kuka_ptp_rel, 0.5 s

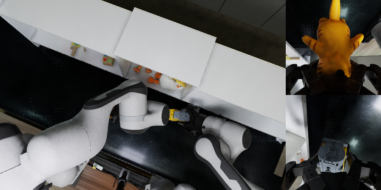R joints -105 50 79 -159 -25 153 23, 377 -182 124, 6 64 -76, -91 -28 -30, 57. L joints -7 -6 -34 -148 28 99 -15, 277 161 205, -12 77 -63, -99 -10 7, 43. Camera 221 -42 1197, 16 7 -98, 40 -92 0

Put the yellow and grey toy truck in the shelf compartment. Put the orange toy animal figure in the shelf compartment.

R: PTP_REL {A1 -12.38, A2 0.18, A3 1.63, A4 6.87, A5 0.62, A6 -3.37, A7 -0.84}
R: GRIP(16.5)
L: PTP_REL {A1 -8.71, A2 12.94, A3 -4.17, A4 13.89, A5 14.58, A6 -3.19, A7 3.40}
L: GRIP(4.1)
